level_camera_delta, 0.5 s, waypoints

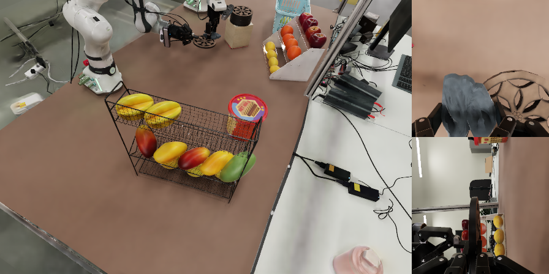R -11 732 1235, 91 -1 -41, 0 100 -1, 10. L 81 722 1262, -1 100 1, -42 0 -91, 75. Camera 871, 5 81 58, 100 -6 0

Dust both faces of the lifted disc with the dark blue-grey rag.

R500497501501500500490 L460508410499499499460
